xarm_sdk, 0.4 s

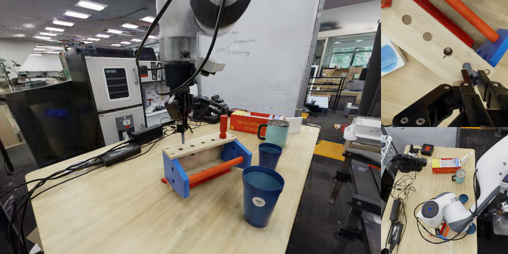R 597 298 189, -1 -1 -100, -32 95 0, 16. Camera 313 604 342, 60 -72 -34, -77 -64 -1
arm.set_servo_cartesian([597.1, 298.2, 189.2, -179.7, -0.8, -161.5])
arm.set_gripper_position(155)

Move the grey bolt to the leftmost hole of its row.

arm.set_servo_cartesian([600.3, 303.3, 176.3, -179.7, -0.2, -162.6])
arm.set_gripper_position(2)
